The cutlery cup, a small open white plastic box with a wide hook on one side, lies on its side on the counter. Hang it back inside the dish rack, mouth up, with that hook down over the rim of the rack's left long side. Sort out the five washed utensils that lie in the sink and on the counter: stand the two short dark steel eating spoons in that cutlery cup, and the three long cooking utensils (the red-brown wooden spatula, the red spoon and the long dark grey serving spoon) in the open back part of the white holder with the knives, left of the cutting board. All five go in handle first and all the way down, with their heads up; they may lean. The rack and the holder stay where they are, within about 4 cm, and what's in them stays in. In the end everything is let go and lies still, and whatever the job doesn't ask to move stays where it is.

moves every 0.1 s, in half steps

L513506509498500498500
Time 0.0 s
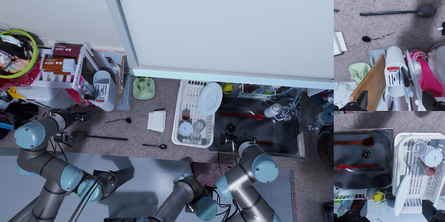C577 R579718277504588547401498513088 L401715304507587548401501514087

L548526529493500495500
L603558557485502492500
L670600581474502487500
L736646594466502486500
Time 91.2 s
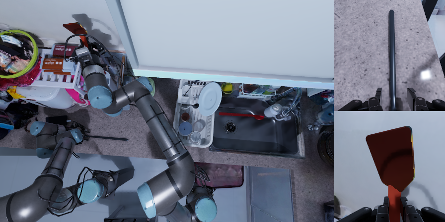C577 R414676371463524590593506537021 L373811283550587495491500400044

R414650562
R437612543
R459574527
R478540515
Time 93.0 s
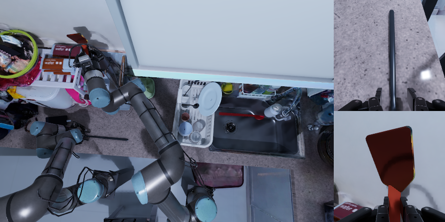C577 R405699377462523590593506537021 L373811283550587495491500400044

R500548502
R500552502
R500554502
R500556504
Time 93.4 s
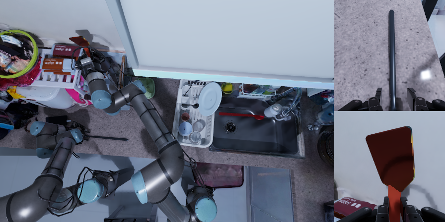C577 R405704377462523590593506537021 L373811283550587495491500400044

R500556504
R500558504
R500552502
R500552502
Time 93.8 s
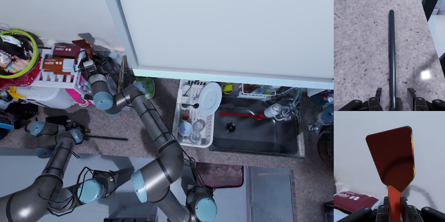C577 R405710377462523590593506537021 L373811283550587495491500400044

R500552502
R500554502
R500556504
R500558504
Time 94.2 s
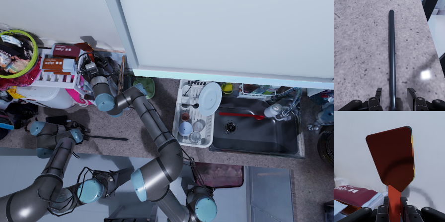C577 R405715377462523590593506537021 L373811283550587495491500400044

R502558504
R502554502
R502554502
R500554502
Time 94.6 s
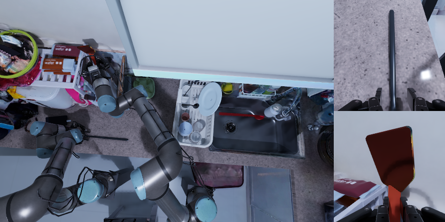C577 R405721377462523590593506537021 L373811283550587495491500400044

R500556502
R500556504
R500558504
R500558504
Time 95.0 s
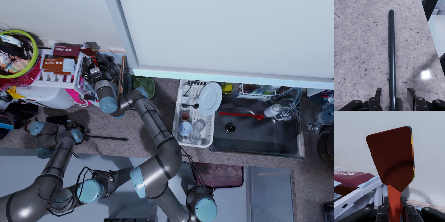C577 R405727378462523590593506537021 L373811283550587495491500400044

R500554502
R500554502
R502554502
R502554502
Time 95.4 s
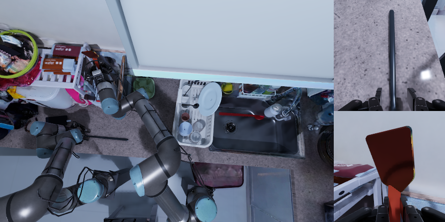C577 R406731378462523590593506537021 L373811283550587495491500400044

R502556502
R502556502
R500558502
R500554502
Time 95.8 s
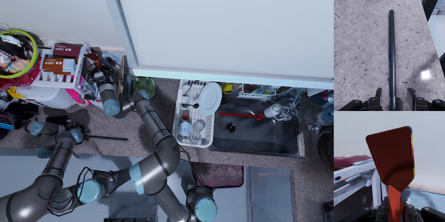C577 R406738378462523590593506537021 L373811283550587495491500400044

R500542502
R500530502
R500520502502500498528
R500514502502500498528
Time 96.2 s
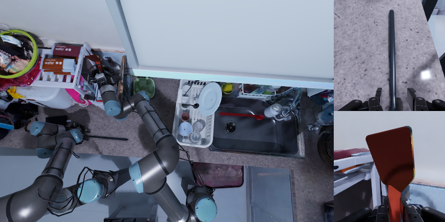C577 R406741378462523590593506537021 L373811283550587495491500400044

R500510502502500498528
R500506502500500500528
R500502500500500500525
R500500500500500500510
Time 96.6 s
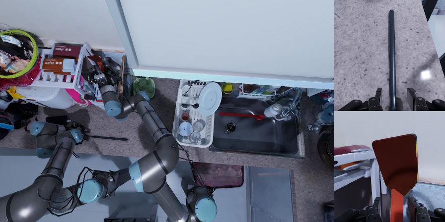C577 R406743378462523590593505537049 L373811283550587495491500400044

hold
hold
hold
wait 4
R506472463
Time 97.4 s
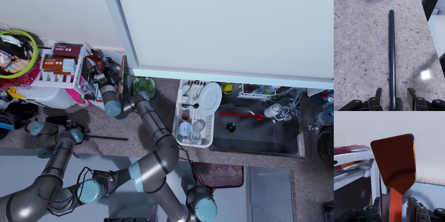C577 R406743378462523590593505537049 L373811283550587495491500400044

R512448424
R521430415502502484482
R526418414507504469482
R544414431509504453482
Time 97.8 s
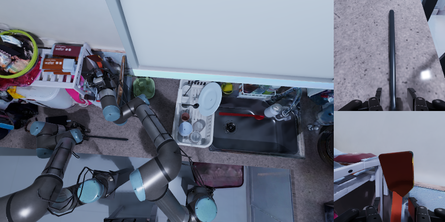C577 R408735369464524590593500537044 L373811283550587495491500400044

R560412447510504443490
R584406458509504437491
R601400466506504433500
R621394470506504431500
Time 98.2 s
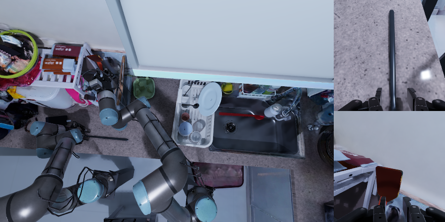C577 R417724364473529592590475535031 L373811283550587495491500400044

R640392474504502431500
R652390475502502431500
R621416480500500450500
R625416480500500450500
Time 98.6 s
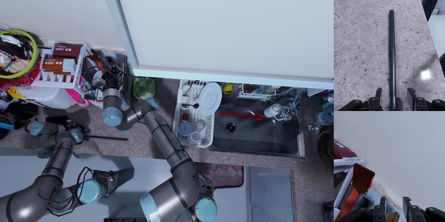C577 R433712361482534592581451533031 L373811283550587495491500400044

R630416479500498450500
R644408476498498446500
R658402474497498440500
R625424480497498454500
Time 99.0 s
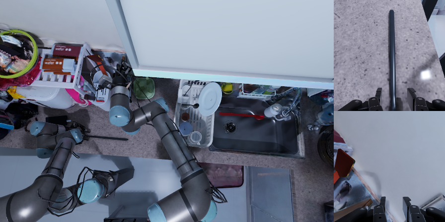C577 R450701359489538592568435534031 L373811283550587495491500400044

R628422479497498452500
R629420483494496448500
R639410484493496442500
R610428490495496454500
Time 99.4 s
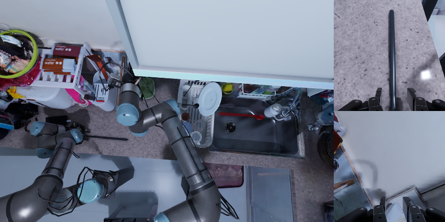C577 R466692357497541591552423537031 L373811283550587495491500400044

R576446493496496468500
R544468495498498482500
R522482498499498490500
R510490499
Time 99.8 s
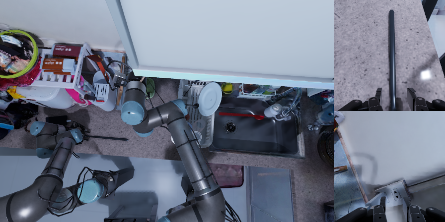C577 R473687356500543591543418538031 L373811283550587495491500400044

R504494500
R500496500
hold
hold
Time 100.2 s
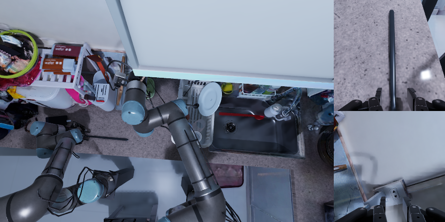C577 R473686356500543591542418539031 L373811283550587495491500400044

hold
R511506505
R546524515499504494500
R602550527496506486500
R673584539493510475500
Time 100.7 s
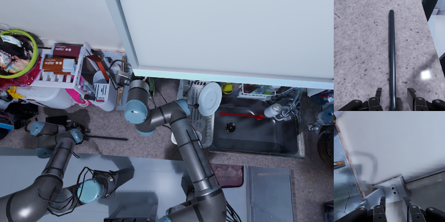C577 R478689358502543590541417538031 L373811283550587495491500400044

R744616541490514465500
R709598531493512471500
R756620519488514465500
R692592508491510473500
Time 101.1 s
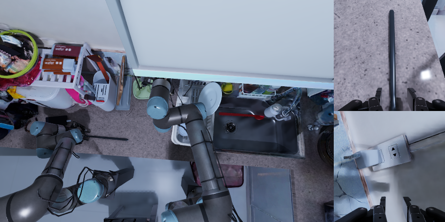C577 R505701362513545588531414539031 L373811283550587495491500400044

R749618492486512467500
R692592488489510475500
R754622465484512466500
R696596468487510473500
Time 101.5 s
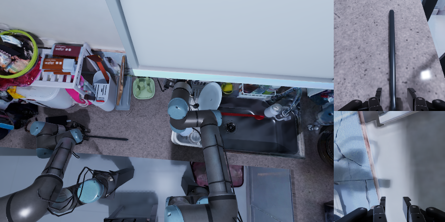C577 R532713361522547585522412543031 L373811283550587495491500400044

R754626435482512466500
R695598444485510474500
R747626405480512468500
R688598420483510476500
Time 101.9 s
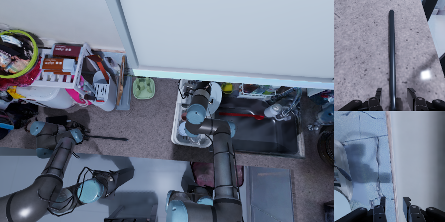C577 R559727354532549581513413548031 L373811283550587495491500400044

R730624379476512468500
R672594402481510476500
R703618360477512470500
R650590388481508478500
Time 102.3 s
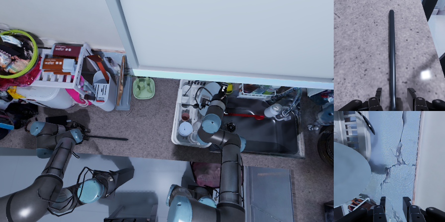C577 R583739341542552575506416555031 L373811283550587495491500400044

R672610350477510474500
R677620319473512473500
R640598347477510478500
R633602328473510477500
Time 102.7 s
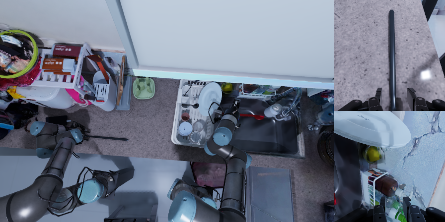C577 R602751325550554568500421562031 L373811283550587495491500400044

R615598324473510479500
R601596323473510479500
R580584340476508483500
R556564375480506486500
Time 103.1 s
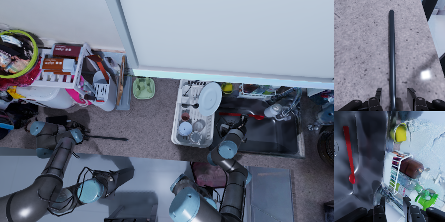C577 R616763302558556559496429571031 L373811283550587495491500400044

R533542418487504491500
R517526452491502495500
R507514475
R503508488
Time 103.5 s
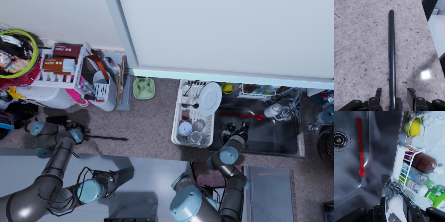C577 R619767295560557556495432573031 L373811283550587495491500400044

R501504494
R500504496
hold
hold
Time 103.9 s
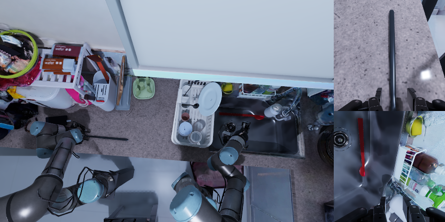C577 R620767294560557556495433574031 L373811283550587495491500400044

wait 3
L502510502
L502520502
L502526502
L502530502
L502526500
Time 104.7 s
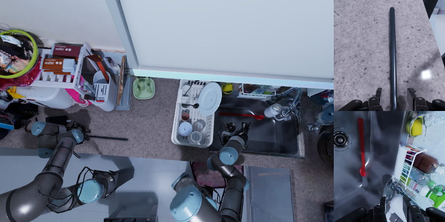C577 R619768294560557556495433574031 L373813283550587495491500400044

L502520500
L502516500
L502512500
L502508500
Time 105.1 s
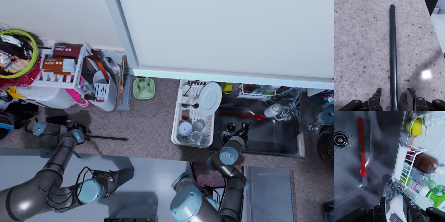C577 R619768294560557556495433574031 L373815283550587495491500400044

L502504500
L502502500500502500460
L502502500500502500460
L500502500500502500460
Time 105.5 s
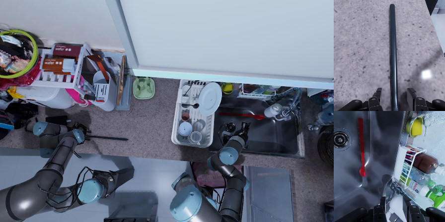C577 R619767294560557556495433574031 L373816283550587495491500400044

hold
L500500500500500500466
L500500500500500500481
L500498500500500500490
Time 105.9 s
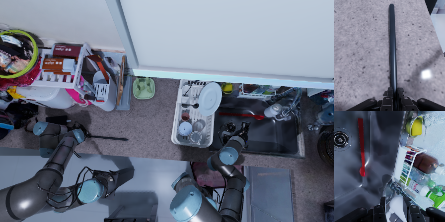C577 R619767294560557556495433574031 L373816283550587495490500400010

L500498500500500500490
L500498500500500500490
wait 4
L510454497505510509490
L519408494510520517490
L538366494517532526490
L552340494522540532490
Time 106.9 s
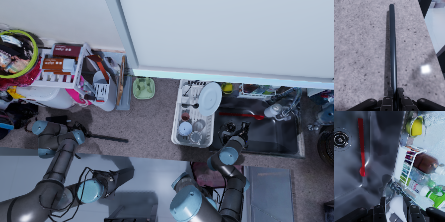C577 R619767294560557556495433574031 L375807283544590495483503401010

L566328498526544535490
L554368498521534528490
L560366499523534528490
L565364503527534527490
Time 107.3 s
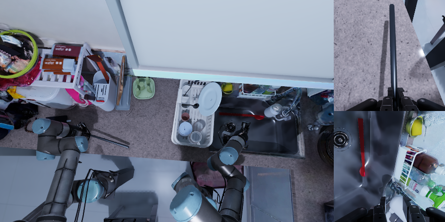C577 R619767294560557556495433574031 L382790283533594497468508405010

L573350506533538528490
L580336509539540528490
L561372507531532521490
L561368507533532520490
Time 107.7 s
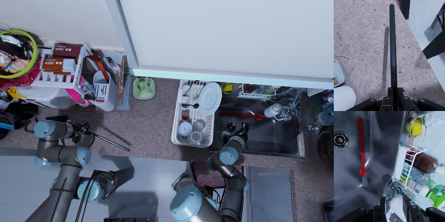C577 R619767294560557556495433574031 L390772284522597506453516413010

L561362505536532518490
L567344504542536519490
L574332500546536517490
L558368497538528512490
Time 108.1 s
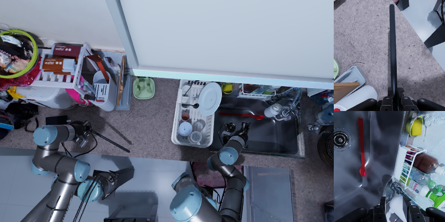C577 R619767294560557556495433574031 L399753285515597521438526426010

L562364495539528508490
L544404495527520505490
L530434497518514502490
L518462498510508501490
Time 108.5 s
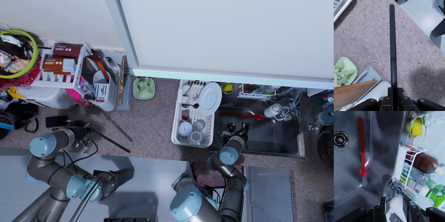C577 R619767294560557556495433574031 L404741284515594531431532435010

L508480499506504501490
L504492500
L502496500
hold
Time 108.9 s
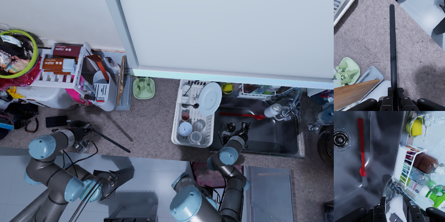C577 R619767294560557556495433574031 L406738284515593533430534437010

hold
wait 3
L500498504
L504490518502506502490
L508474539509512505490
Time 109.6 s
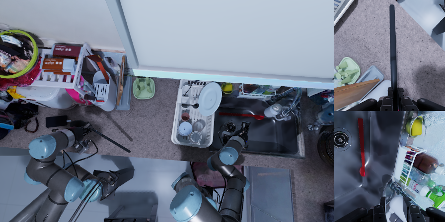C577 R619767294560557556495433574031 L406738285515593534429534438010

L515456565515522510490
L521438592522532516490
L525422618529540521490
L530408641533546526490
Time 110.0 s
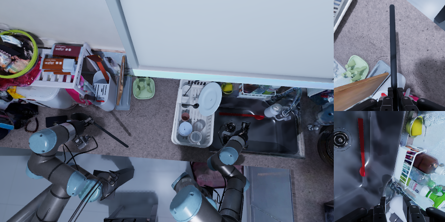C577 R619767294560557556495433574031 L408731295514591539421534450010

L537398663538550532490
L541392681543554537490
L542388694545556543490
L543388704546558547490
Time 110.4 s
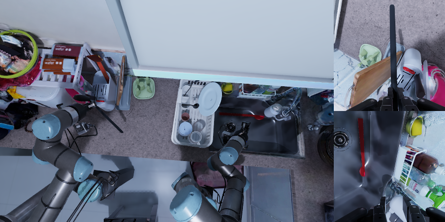C577 R619767294560557556495433574031 L413718315511585552407528474010

L544392710544556551490
L544398710544554553490
L542406709543550556490
L539414701541546556490
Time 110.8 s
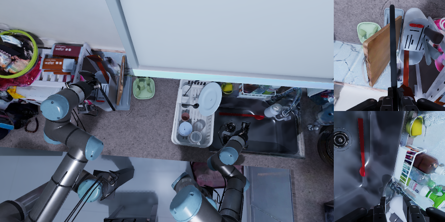C577 R619767294560557556495433574031 L418706341507576565400509500010

L536424689536542554490
L532436674532538553490
L528446654528532547490
L523458632523526542490
